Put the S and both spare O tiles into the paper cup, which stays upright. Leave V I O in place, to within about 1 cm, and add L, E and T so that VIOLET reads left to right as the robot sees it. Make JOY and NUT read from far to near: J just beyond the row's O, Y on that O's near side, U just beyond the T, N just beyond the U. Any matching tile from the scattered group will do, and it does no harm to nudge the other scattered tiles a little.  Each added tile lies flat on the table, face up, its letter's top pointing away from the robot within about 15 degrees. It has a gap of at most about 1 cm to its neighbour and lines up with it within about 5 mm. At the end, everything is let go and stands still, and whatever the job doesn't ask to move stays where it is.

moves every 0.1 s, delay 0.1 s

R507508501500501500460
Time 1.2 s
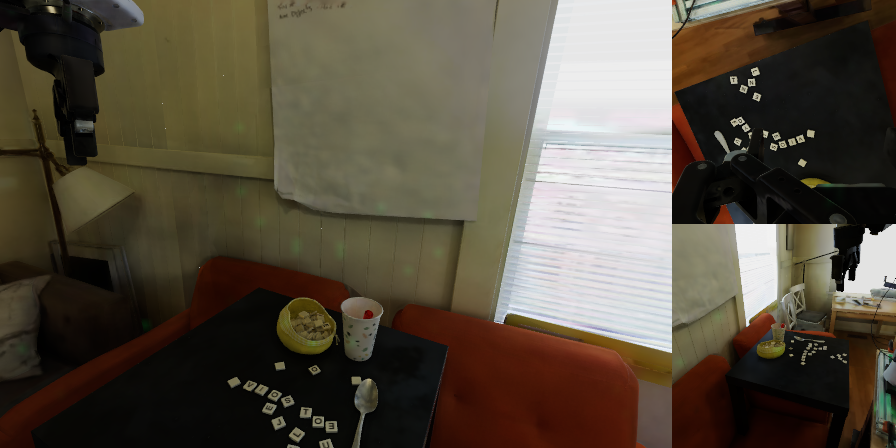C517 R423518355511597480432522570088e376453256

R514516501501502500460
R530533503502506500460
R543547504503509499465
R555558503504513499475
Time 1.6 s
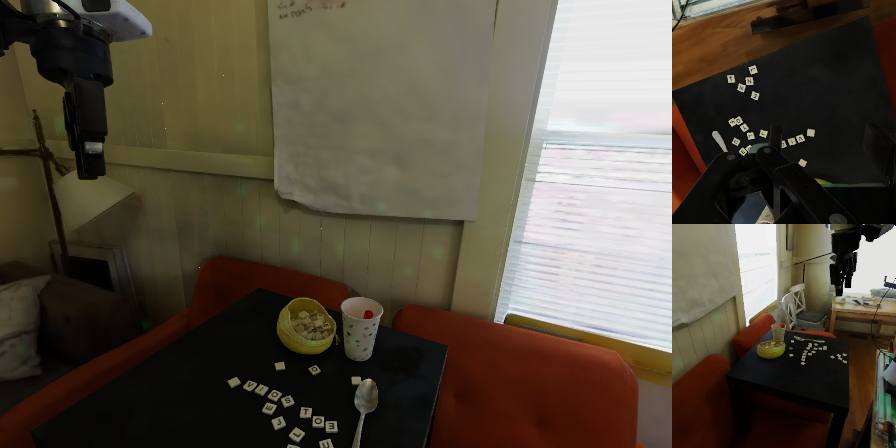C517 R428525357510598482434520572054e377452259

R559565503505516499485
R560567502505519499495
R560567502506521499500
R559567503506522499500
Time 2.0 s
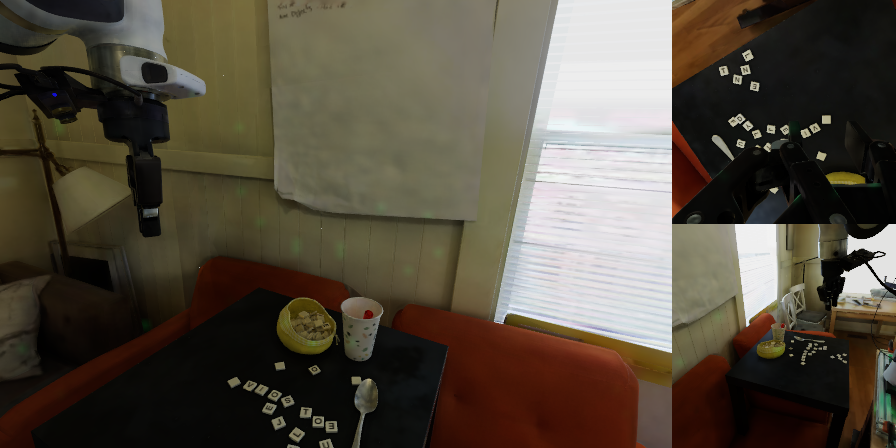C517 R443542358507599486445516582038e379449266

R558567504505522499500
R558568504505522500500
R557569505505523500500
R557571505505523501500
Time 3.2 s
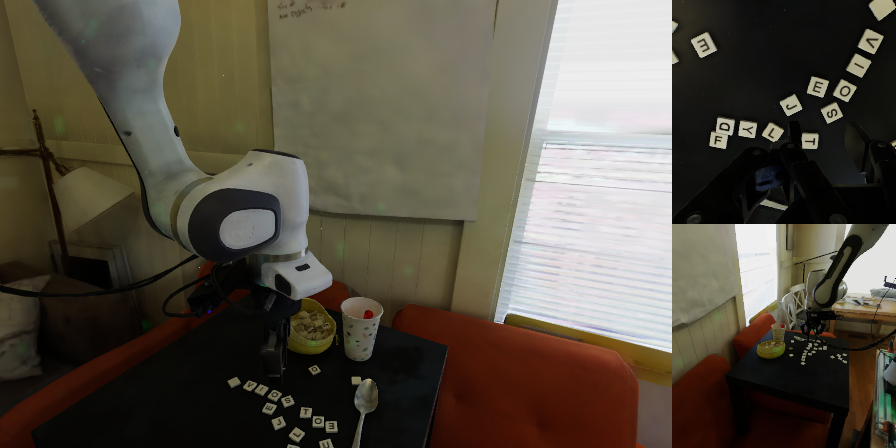C517 R485603362499600500501500600038e432449309

R509524508500505499500
R505517507500504499500
R503512506500504499500
R503507504500503499500
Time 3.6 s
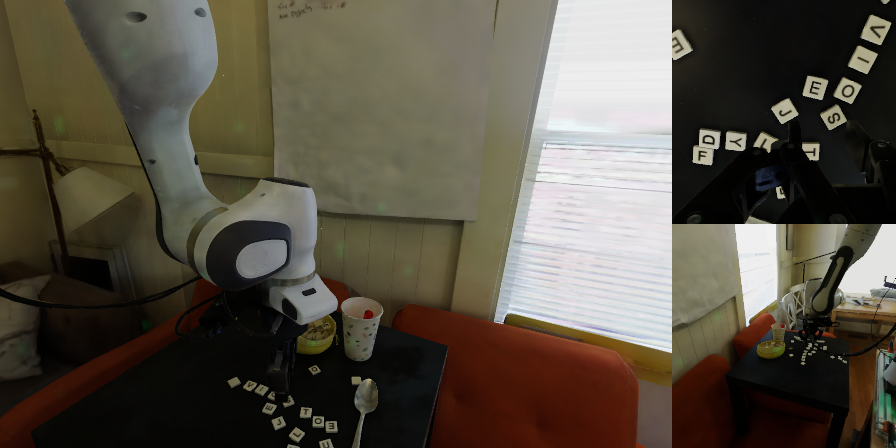C517 R486609363498600500504500600038e438452313

R504504502
R505502501
R505501501
R505500501
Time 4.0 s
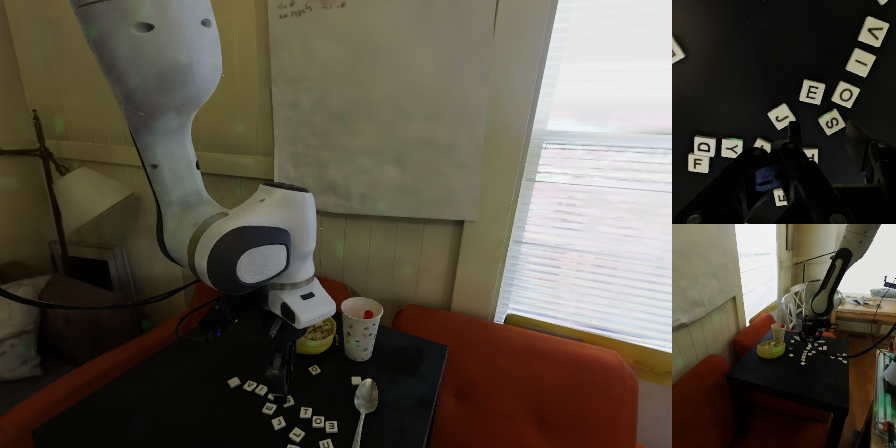C517 R486610364498600501506500600038e440453314

R505500501
R505500501
R504500500
R504501500
R503501500
R503501500
R503501501
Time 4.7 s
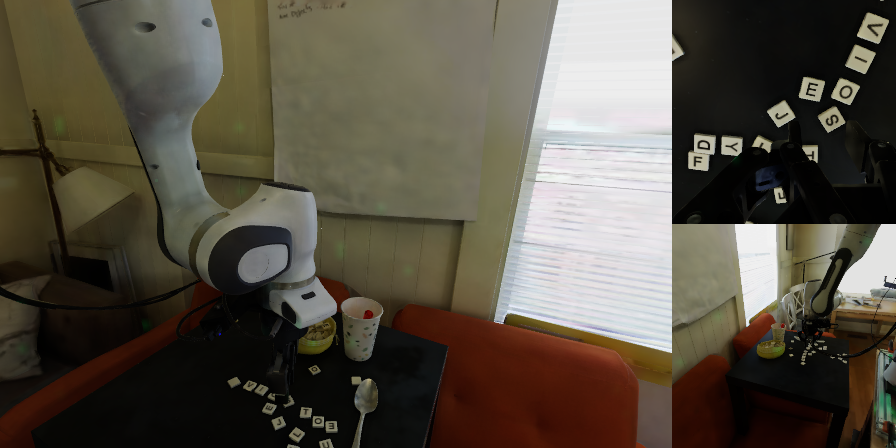C517 R486610364499600500506500600038e440453314

R503501501
R503501501
R503501500
R502500500
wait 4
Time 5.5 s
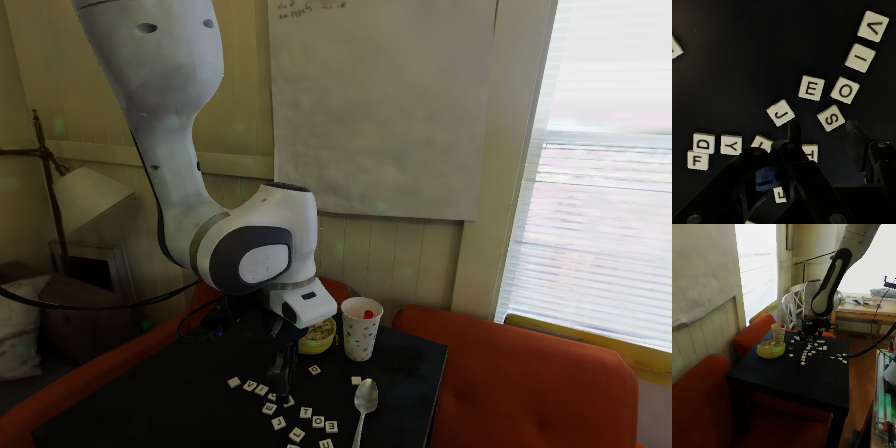C517 R486610364499600500506500600038e440454314

hold
R502504503500501499500
R502507506500502499500
R502511506500503500500
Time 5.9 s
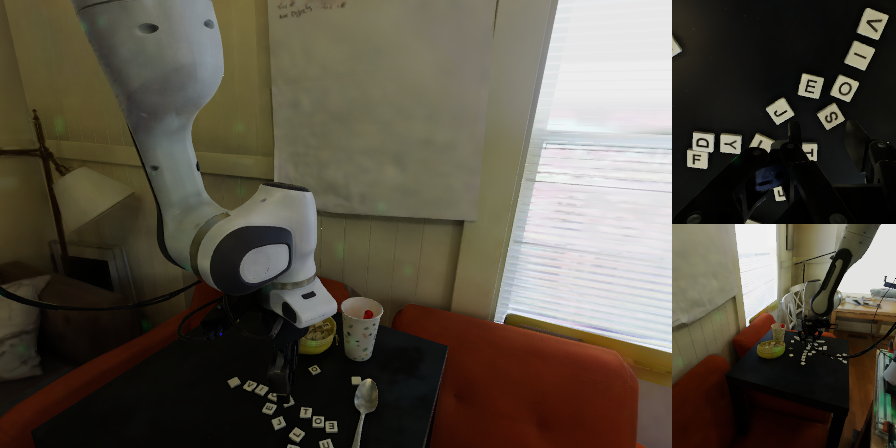C517 R487611364500600500507500600038e440454315

R501513506
R502514505500503500500
R502514504
R502513504500502500500
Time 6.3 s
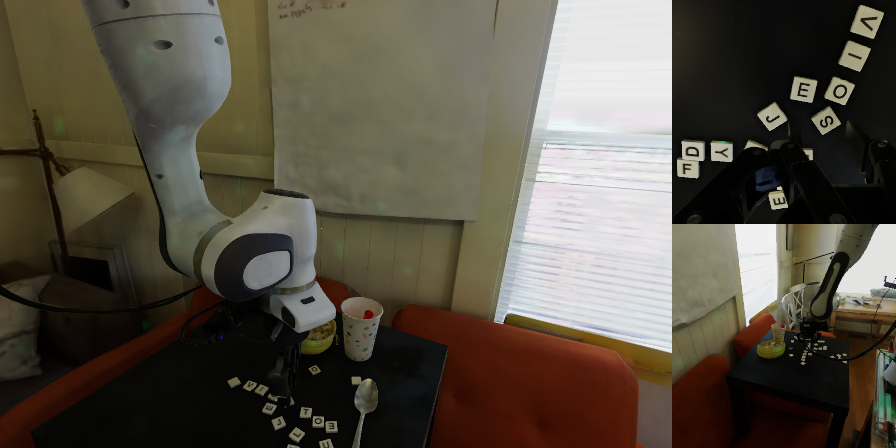C517 R487614366500600500510500599038e442456317

R502512504
R502510503500502501500
R502508503
R501507502
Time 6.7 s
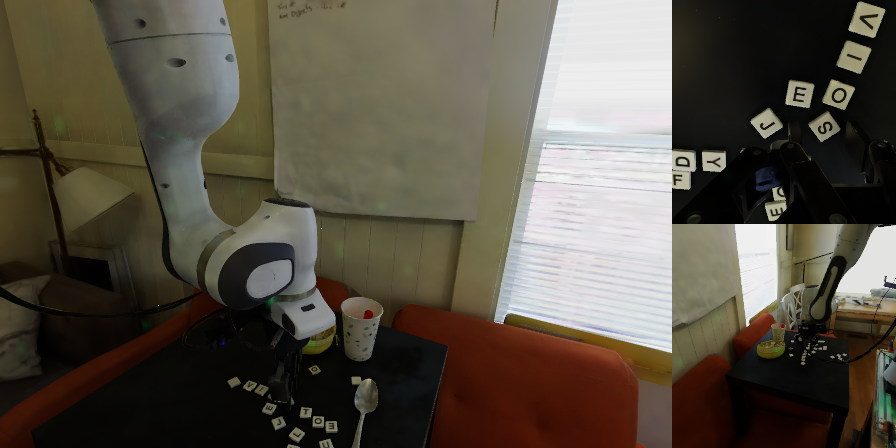C517 R487617367500600500512500599038e444458319

R501505502
R501505501500501500500
R501504501
R500504501
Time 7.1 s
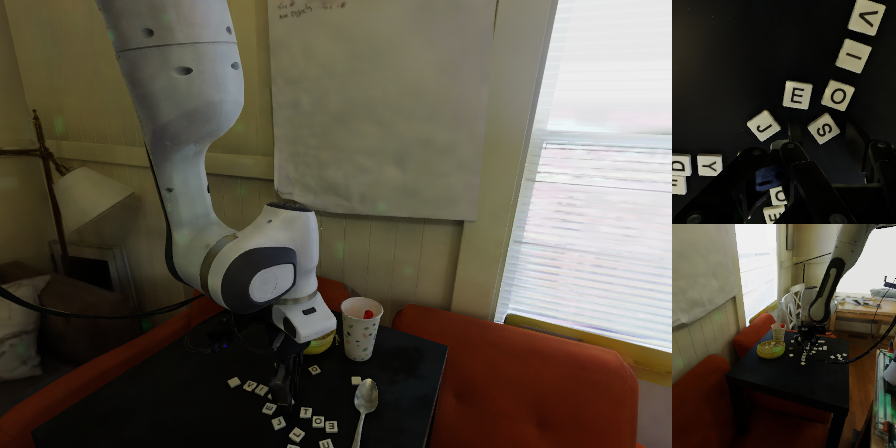C517 R488619367500600500513500599038e445459320

R500504501
R500503501
R500503501
R500503501
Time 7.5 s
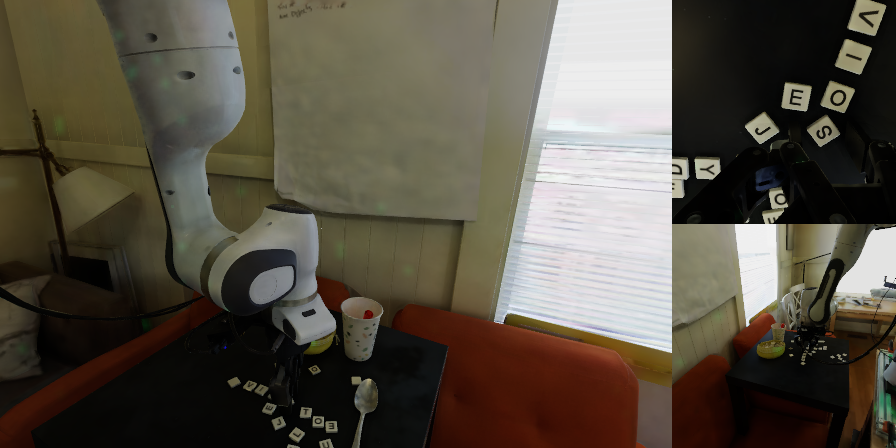C517 R488619367500600500513500599038e445460321

R500502500
R500502500
R500502500
R500502500
R500502500
R500502500
R500502500
R500502500
R500502500
R500500500500501500495
R500498500500501500495
R500498499500501500492
R499495499500500500495
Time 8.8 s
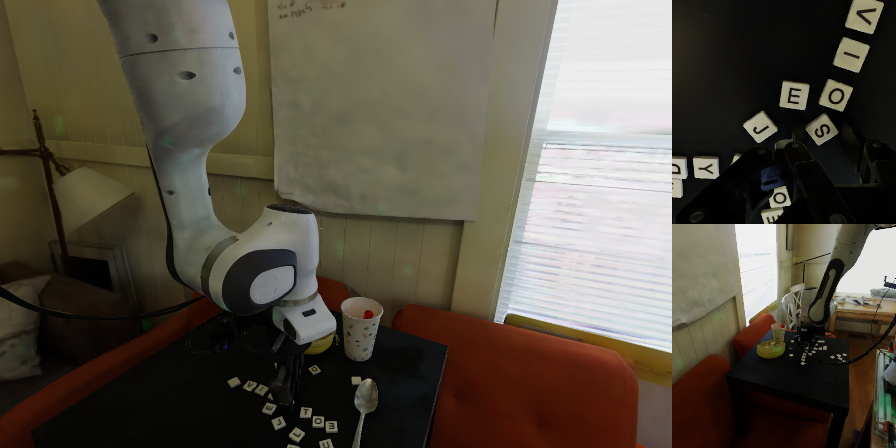C517 R488619368500600500513500599033e445460321

R498495499500500500468
R498496499500500500471
R498496499500500500475
R497493498500500500476
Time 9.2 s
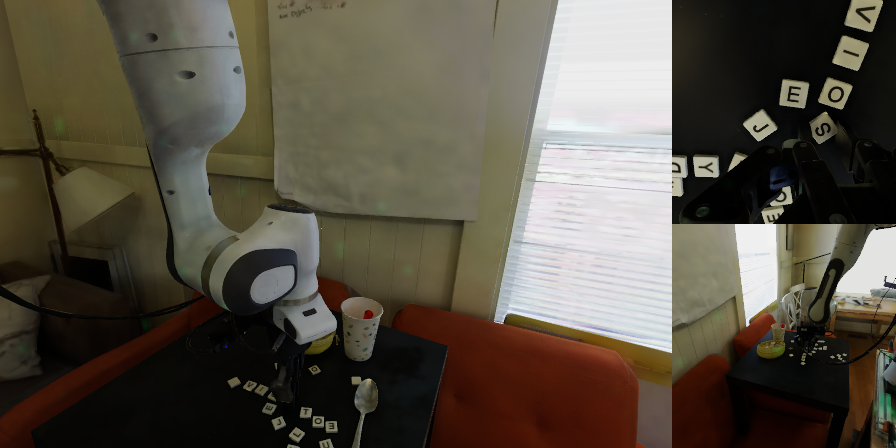C517 R488619368500600500513499599024e445459320

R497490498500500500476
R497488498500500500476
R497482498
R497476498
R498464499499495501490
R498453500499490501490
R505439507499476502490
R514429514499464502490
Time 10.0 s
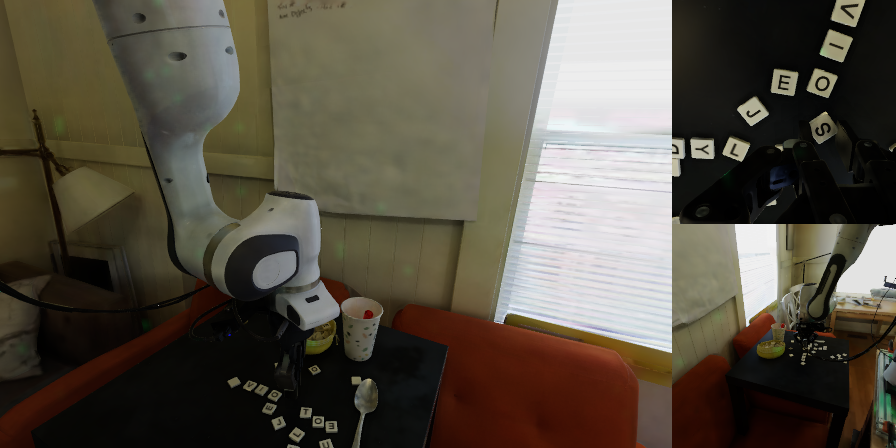C517 R489613370501600501508499600024e442457318

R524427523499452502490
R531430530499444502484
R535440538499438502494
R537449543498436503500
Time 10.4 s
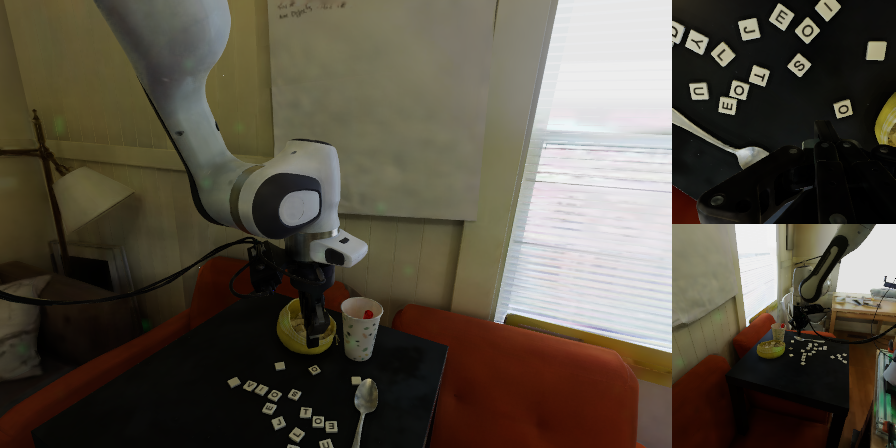C517 R500591380503600501455501589000e437452312

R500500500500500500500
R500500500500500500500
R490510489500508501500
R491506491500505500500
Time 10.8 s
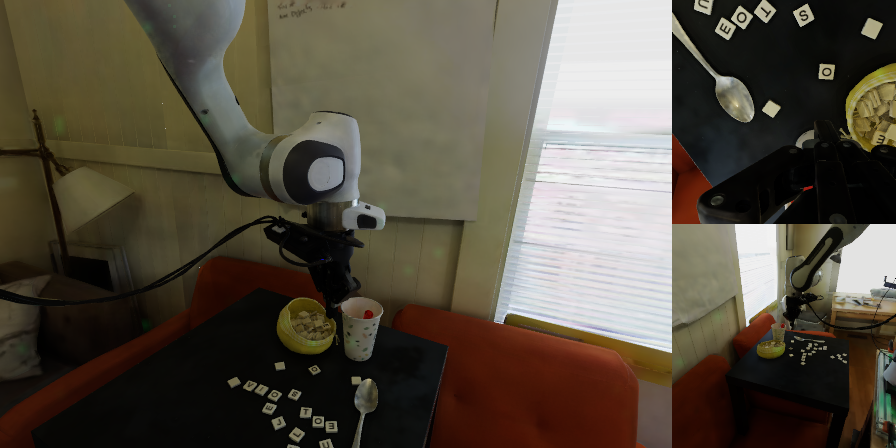C517 R505587385503600501439501579000e438452313

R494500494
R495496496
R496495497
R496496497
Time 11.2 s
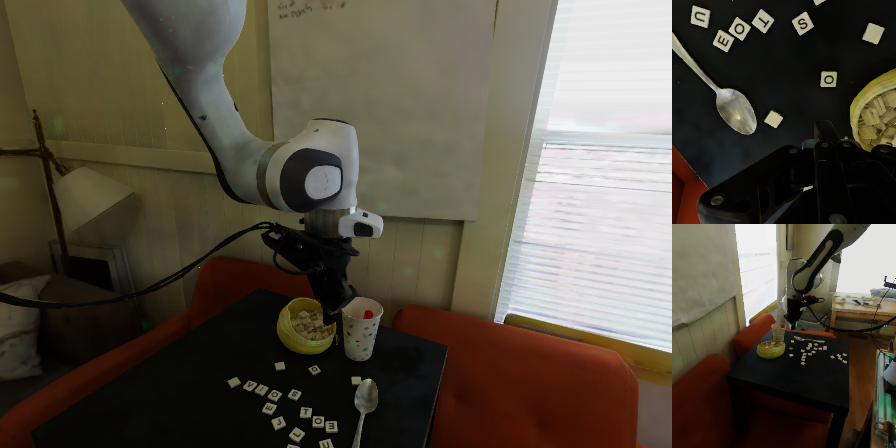C517 R504588384503600501442501581000e439453313

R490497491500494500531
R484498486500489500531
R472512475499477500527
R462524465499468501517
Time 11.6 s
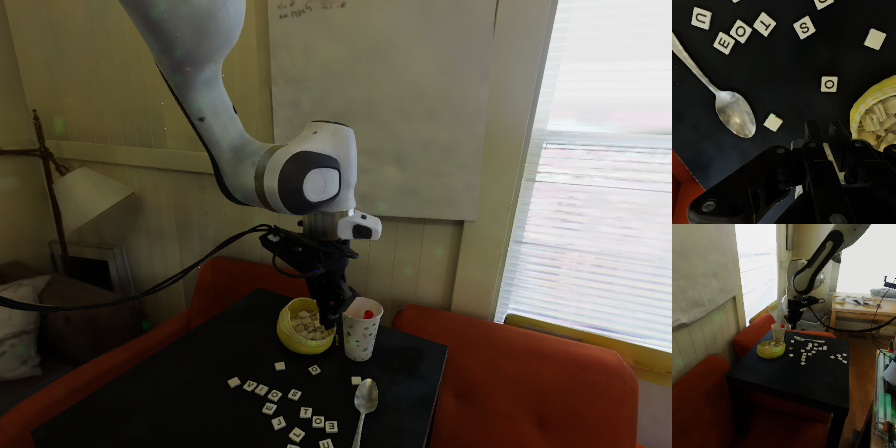C517 R503590383502600500438501578018e439453313

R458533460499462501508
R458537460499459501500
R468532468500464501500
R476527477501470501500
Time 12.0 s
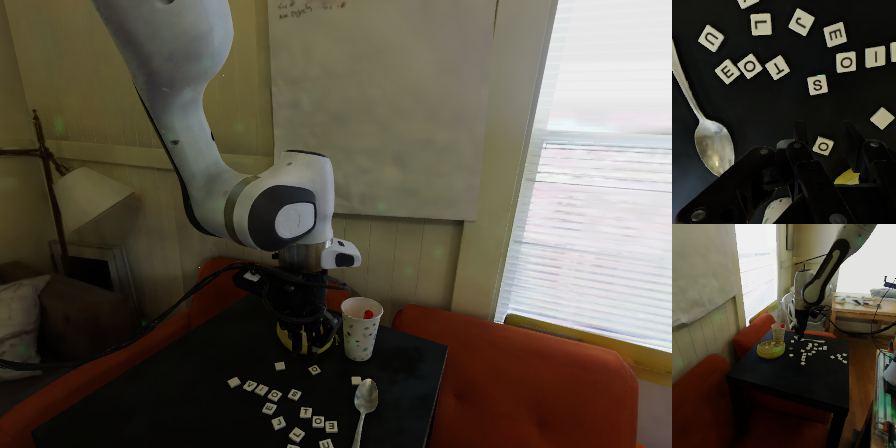C517 R491603372501600499413501549031e440453312

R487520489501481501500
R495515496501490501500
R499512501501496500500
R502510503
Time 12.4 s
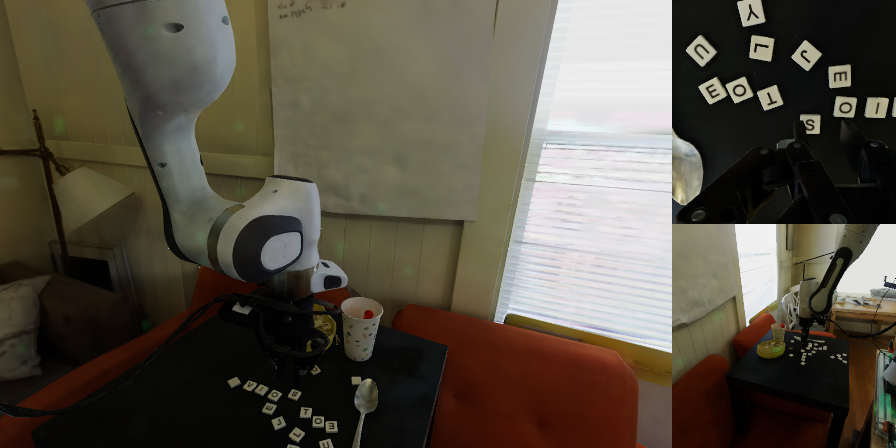C517 R488609369500600499407500538031e443455313

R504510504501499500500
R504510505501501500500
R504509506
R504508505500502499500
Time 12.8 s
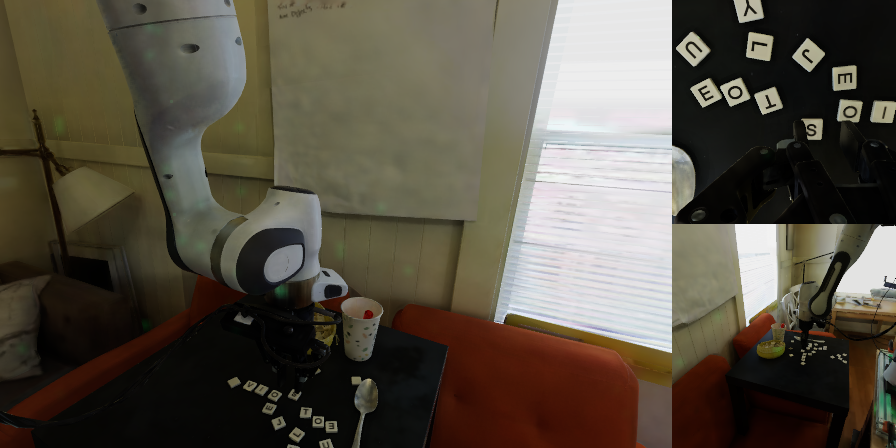C517 R488614370499600500407499538031e446457315

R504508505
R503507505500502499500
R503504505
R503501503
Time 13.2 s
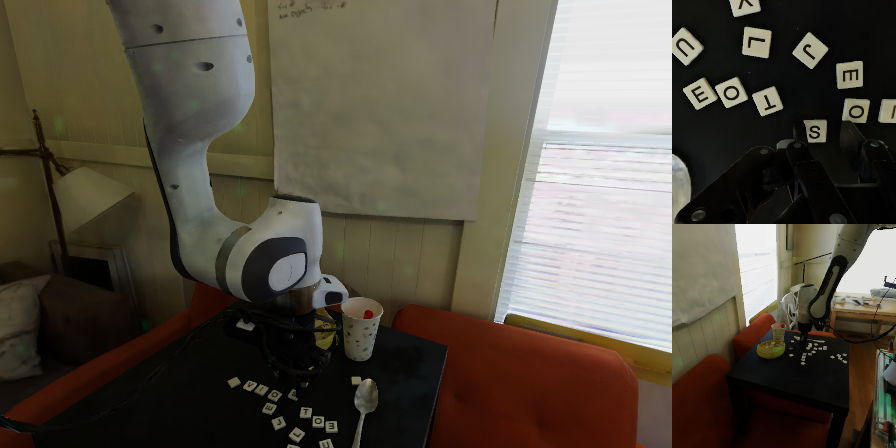C517 R489616371499600499408500539031e448459317

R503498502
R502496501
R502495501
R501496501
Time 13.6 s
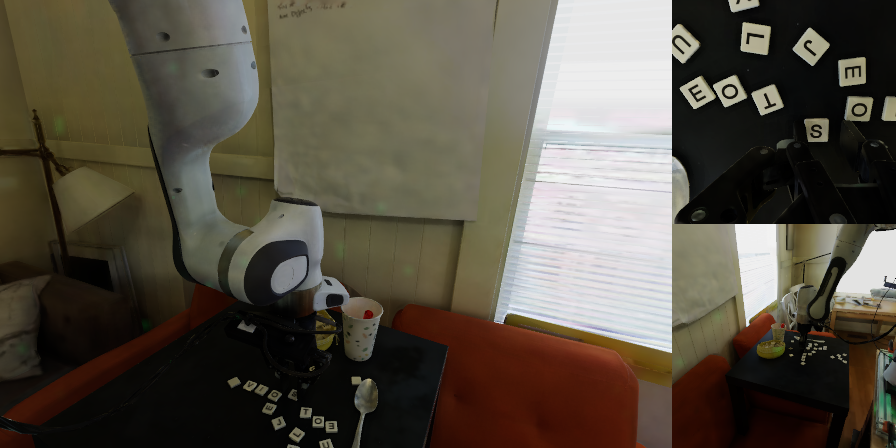C517 R489617371500600500408500540031e449460317

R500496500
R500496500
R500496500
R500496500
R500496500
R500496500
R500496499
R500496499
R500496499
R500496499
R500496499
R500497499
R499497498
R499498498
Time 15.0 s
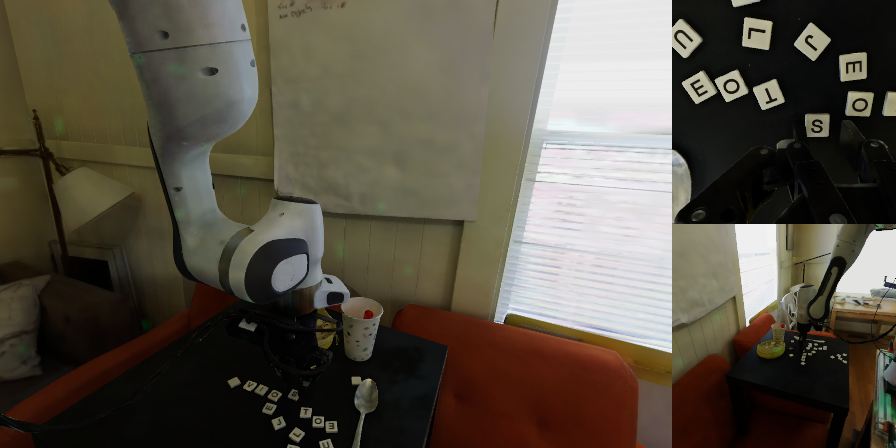C517 R490617372500600500408500540031e448460317

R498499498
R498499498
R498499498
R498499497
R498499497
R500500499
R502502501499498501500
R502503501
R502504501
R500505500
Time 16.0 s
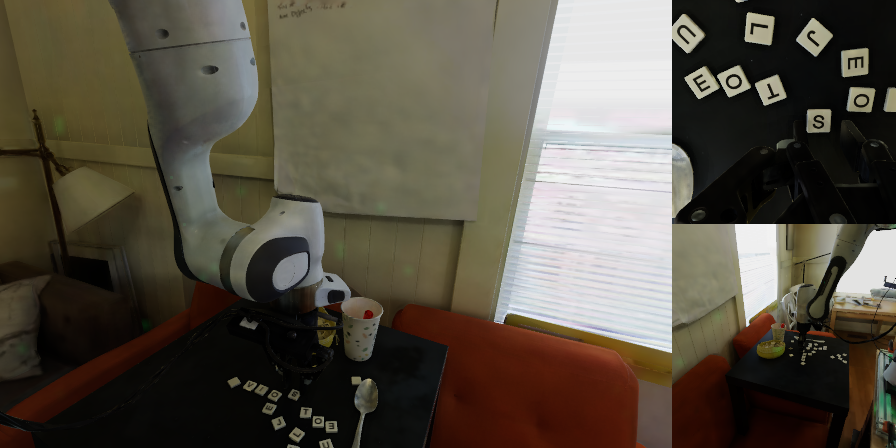C517 R490616373501600500408500539031e448460317

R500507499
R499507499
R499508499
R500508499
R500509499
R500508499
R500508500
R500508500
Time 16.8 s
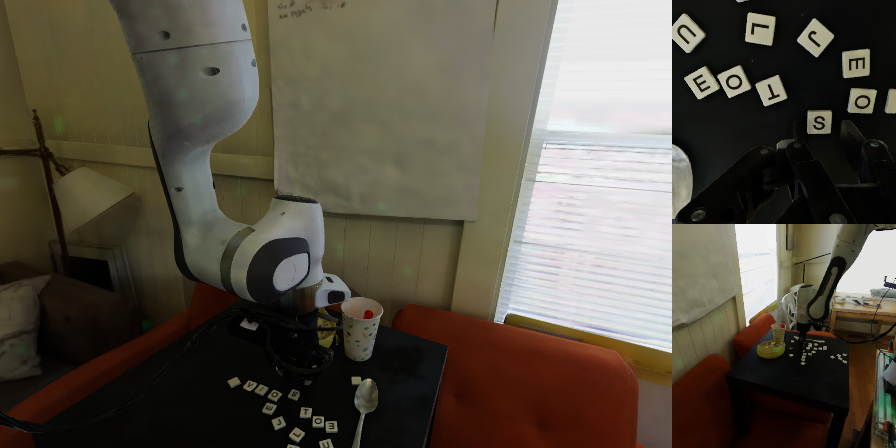C517 R490617372500600500408500539031e449460317

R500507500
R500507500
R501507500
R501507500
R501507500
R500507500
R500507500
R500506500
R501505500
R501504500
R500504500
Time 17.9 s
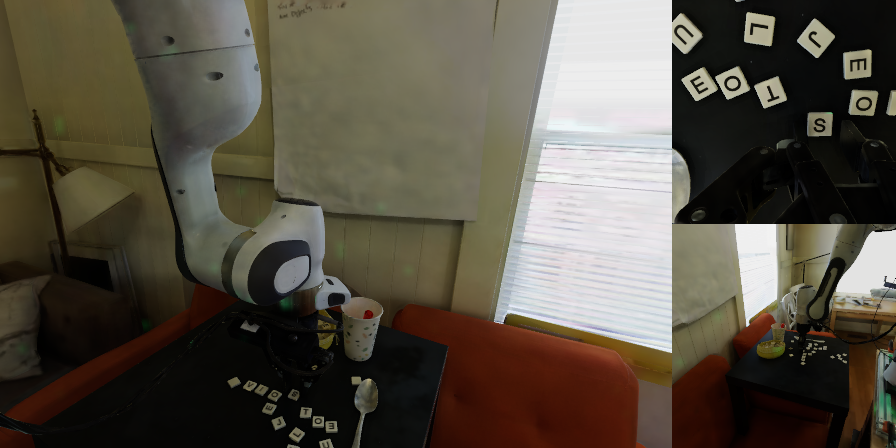C517 R490618372500600500408500539031e449461318

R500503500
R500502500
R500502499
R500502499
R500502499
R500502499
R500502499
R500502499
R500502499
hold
